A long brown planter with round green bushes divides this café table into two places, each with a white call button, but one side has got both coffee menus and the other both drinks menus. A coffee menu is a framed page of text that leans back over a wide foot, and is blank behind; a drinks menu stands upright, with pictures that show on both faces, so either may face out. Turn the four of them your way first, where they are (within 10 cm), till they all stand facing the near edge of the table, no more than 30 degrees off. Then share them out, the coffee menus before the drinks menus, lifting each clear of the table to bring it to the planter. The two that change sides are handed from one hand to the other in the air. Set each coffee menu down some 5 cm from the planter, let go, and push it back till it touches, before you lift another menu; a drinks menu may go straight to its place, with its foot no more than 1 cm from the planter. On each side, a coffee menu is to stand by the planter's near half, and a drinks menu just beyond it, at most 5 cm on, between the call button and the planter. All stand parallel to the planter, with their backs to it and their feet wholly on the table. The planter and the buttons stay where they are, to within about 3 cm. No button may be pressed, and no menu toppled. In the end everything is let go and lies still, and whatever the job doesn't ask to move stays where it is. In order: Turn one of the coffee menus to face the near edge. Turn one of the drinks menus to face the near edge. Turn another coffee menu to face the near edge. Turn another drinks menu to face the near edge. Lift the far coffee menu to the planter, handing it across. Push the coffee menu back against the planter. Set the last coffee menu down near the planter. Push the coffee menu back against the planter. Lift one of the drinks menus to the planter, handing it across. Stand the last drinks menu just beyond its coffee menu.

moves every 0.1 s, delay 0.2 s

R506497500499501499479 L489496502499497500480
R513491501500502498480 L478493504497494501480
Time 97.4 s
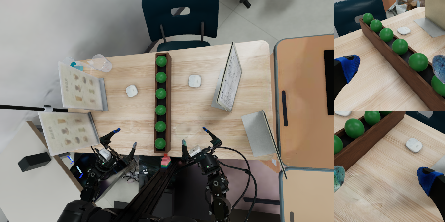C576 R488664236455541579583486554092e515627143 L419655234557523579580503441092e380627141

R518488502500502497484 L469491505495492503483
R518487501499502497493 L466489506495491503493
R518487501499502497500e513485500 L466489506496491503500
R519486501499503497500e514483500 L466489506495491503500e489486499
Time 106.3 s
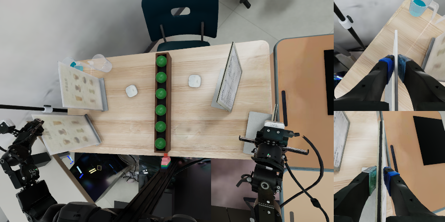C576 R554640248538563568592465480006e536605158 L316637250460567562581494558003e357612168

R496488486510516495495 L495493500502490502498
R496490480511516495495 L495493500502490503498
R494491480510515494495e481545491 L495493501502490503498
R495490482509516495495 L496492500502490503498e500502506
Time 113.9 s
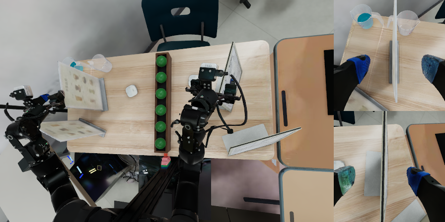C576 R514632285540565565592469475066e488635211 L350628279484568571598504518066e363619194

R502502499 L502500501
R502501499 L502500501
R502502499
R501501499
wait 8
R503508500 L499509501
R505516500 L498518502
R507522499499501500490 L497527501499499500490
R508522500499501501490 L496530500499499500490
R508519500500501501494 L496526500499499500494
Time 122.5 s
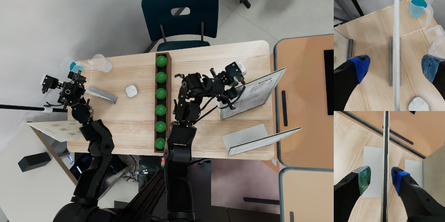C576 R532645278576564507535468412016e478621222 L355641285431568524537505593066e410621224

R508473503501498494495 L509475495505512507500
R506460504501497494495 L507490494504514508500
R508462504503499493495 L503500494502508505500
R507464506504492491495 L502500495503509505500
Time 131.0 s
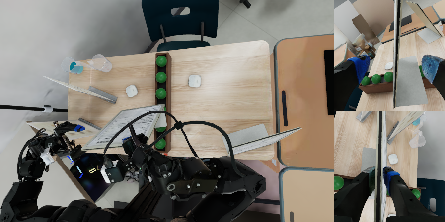C576 R439608233423561522488454588006e524606213 L401617234598508519513547413066e354597173

R498492502502500503495
R498492502502500503495
R499492502502501503495
R498492502502500503495
R498491502502500503495
R498492502502500503495
R497492502502500503495 L510500502
R496491502502500503495 L521501503
R494491501502500503495 L529501503499501500490
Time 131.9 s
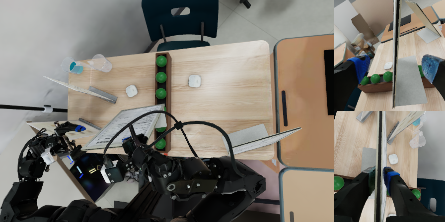C576 R439608233423561522488454588006e523606213 L402618234598508519513546412066e354597173

R493491502502501503495 L531502502498501500490
R494491502503501503495 L528501501499501500494
R494491502503500503495 L524501500
R494491502502500503495 L517501501
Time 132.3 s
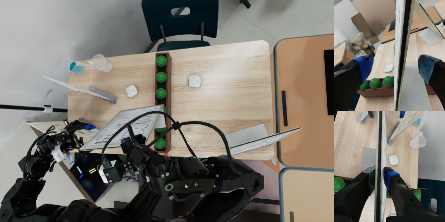C576 R438608233423561522489454588006e523606214 L412618236598509519513546412057e354595176

R494492501502500503495 L512501500
R496492501502500503495 L506501500499500500460
R497491502503500502495 L503501499499500500460
R497491502502500503495 L501500500499500499460
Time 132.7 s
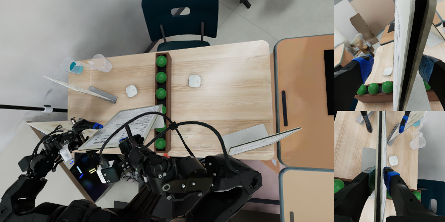C576 R437608233423560522489454588006e522606215 L418618237598509518512546412050e354594179

R497491502502500503495 L500500500499500499476
R497491501502500503495 L500500500500499500492
R497491501502500503495 L500500500500499500495
R497491501502500503495 L500499501500500499495
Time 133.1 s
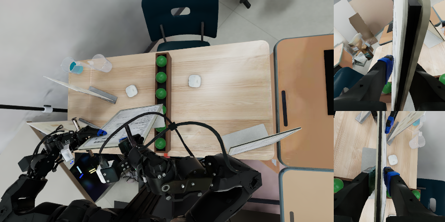C576 R437608233424561522489454588006e521606215 L419619237598509518512545412006e354594179

R497491501502500503495 L500499501500500499495
R497491501502500504540 L501489502502499495495
R496491502502499504540 L502478502503499491495
R499497502501500501540 L502477502504500490495
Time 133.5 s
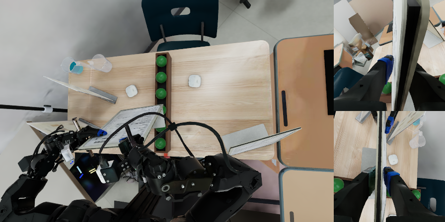C576 R437607233423560522489453588010e521605215 L419619237598510518512545411006e354594179

R500499501501500500531 L502473502504500489495
R509493504503502501518 L501478502504500492495
R516487506505503503507 L501481502504500493495
R525497513506508506500 L501481502504500493495
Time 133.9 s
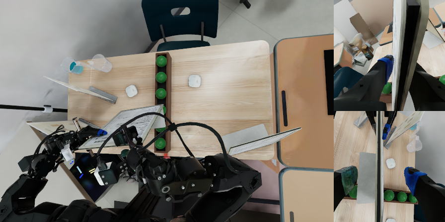C576 R436604233421557523490451587065e523606213 L419619237598509518513544411006e354594179

R528510516505512507500e528509460 L501480502504500493495
R520514511502509503500e519504471 L501480502504500493495
R516515510502508503500 L501481502504500493495
R519520514502510506500 L501481502504500493495
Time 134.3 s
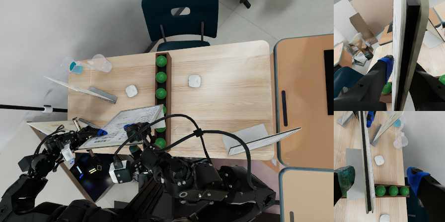C576 R445604238420549536503445583066e530607204 L419619237598509518513544411006e354594179

R521523514500510504500 L501480502504500493495
R519524513501510504500 L500480502504498493495
R519525515502512505500 L500480502503496493495
R518526512500510504500 L500479502503495492495
